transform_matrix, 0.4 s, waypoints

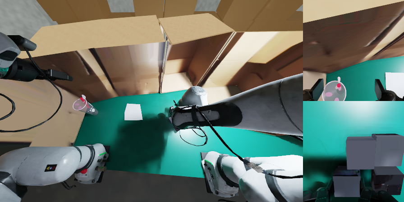R 277 -139 37, -11 14 -98, -84 -55 1, 46. L 347 460 392, 48 -1 -88, 0 -100 2, 89. Camera 84 3 708, 45 5 -89, 6 -100 -2
right matrix: 0.536 -0.837 -0.109 0.277 -0.825 -0.547 0.142 -0.139 -0.179 0.014 -0.984 0.037; gripper: 0.046
left matrix: 0.879 0.003 0.477 0.347 0.010 -1.000 -0.012 0.460 0.477 0.015 -0.879 0.392; gripper: 0.089

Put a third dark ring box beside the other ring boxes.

right matrix: 0.537 -0.838 -0.096 0.275 -0.826 -0.546 0.139 -0.144 -0.169 0.005 -0.986 0.042; gripper: 0.045
left gripper: 0.090
